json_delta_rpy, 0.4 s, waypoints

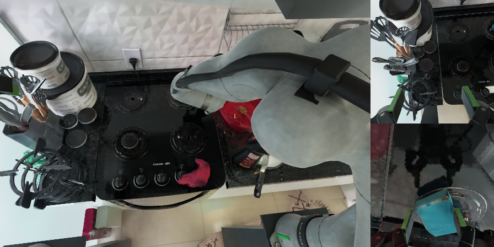R 604 -150 59, 32 13 -94, -43 90 -2, 67. L 352 333 469, 49 0 -87, -3 -100 -1, 91. Camera 75 -15 790, 47 -9 -88, -10 -99 5

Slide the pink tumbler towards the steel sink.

{"right": {"position": {"x": -59.2, "y": -40.7, "z": 89.2}, "rotation": {"roll": -12.4, "pitch": 1.6, "yaw": 20.2}, "grip": 0.28}, "left": {"position": {"x": 0.0, "y": 0.0, "z": 0.1}}}
